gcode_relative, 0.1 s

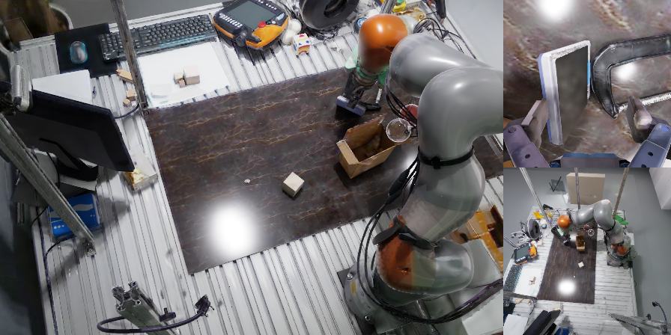R 624 -188 115, 15 -15 -98, 67 -71 21, 79. Camera -88 536 1349, 40 -20 -89, -32 -94 7

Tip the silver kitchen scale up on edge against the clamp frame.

G91 G1 X3.2 Y-3.7 Z2.0 A0.0 B0.0 C0.0 S78.9
